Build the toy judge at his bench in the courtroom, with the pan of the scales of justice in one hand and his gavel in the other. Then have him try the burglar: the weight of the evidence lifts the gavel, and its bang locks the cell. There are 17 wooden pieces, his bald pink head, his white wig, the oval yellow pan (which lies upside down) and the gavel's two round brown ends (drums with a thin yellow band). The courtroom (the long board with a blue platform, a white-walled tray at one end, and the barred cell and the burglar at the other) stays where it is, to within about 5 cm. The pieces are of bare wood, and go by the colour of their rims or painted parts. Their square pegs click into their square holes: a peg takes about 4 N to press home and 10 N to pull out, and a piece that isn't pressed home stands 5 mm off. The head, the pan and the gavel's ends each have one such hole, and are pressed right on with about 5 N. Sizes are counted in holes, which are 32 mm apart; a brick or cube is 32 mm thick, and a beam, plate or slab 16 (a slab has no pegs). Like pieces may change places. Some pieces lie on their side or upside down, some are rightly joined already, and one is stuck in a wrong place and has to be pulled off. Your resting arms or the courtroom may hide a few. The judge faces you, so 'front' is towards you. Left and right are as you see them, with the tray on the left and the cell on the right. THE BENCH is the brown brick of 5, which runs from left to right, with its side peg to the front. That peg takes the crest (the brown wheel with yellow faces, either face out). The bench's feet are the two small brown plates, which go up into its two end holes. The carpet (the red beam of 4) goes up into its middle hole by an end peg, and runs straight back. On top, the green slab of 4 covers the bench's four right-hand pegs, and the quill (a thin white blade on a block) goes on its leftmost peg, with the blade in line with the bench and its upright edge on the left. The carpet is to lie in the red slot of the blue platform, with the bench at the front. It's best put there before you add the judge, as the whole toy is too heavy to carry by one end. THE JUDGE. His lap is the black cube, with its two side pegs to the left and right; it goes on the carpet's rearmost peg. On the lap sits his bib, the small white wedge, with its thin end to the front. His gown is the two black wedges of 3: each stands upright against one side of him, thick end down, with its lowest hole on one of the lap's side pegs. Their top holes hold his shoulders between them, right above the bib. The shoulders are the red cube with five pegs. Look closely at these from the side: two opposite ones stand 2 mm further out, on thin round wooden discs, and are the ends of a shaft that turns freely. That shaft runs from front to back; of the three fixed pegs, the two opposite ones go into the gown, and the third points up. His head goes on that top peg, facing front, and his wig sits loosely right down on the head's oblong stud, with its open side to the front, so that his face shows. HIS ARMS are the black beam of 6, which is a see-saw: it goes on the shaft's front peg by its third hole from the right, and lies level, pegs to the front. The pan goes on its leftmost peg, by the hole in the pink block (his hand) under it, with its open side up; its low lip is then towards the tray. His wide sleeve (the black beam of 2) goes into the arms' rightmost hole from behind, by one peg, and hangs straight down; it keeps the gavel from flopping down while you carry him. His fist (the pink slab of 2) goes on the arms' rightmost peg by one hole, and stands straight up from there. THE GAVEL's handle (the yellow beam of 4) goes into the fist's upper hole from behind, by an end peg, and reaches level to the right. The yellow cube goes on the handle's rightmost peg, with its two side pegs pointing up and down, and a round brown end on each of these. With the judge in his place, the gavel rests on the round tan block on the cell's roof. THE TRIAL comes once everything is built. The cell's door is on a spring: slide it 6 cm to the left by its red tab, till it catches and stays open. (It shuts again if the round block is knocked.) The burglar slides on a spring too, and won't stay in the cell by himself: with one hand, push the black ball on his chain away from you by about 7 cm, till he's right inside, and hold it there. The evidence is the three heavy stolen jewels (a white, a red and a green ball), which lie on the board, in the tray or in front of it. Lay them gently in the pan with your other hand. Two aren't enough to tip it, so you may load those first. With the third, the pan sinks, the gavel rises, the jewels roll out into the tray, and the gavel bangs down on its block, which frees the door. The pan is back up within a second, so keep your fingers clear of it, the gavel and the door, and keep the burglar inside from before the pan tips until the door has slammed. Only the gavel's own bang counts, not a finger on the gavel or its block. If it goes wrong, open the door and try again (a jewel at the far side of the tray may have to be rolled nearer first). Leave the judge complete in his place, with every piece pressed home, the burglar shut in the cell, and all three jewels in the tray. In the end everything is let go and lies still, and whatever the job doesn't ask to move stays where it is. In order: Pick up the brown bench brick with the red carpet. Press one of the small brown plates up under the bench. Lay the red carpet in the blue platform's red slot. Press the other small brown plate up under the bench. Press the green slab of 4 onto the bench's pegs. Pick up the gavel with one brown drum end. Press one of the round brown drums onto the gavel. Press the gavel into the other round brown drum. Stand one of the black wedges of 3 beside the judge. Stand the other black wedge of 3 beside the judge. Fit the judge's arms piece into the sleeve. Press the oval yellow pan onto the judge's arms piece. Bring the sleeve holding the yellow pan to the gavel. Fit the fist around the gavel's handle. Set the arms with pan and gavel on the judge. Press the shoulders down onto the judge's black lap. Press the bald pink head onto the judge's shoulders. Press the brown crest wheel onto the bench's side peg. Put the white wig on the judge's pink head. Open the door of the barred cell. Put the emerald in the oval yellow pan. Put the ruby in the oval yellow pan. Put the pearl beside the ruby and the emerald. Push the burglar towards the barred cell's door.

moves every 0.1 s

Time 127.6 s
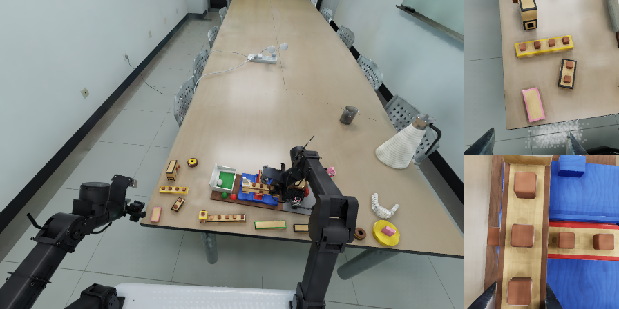C547 R546684371454588512517496598031 L424655340519572567596500473050

R494509493496500504490
R494506492496500504490
R495504492495500504490
R494502492495500504490
R494501492495500504490
